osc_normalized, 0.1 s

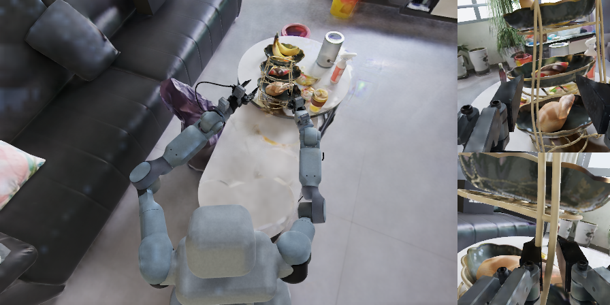R 841 -373 205, 97 19 13, 16 -96 24, 14. L 771 -171 321, 72 -70 0, -69 -71 -14, 50. Camera -83 -26 1213, 48 -1 -87, -5 -100 -2

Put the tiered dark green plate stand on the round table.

[0.000, 0.000, 0.000, 0.000, 0.000, 0.000, 0.56, 0.000, 0.000, 0.000, 0.000, 0.000, 0.000, 0.02]
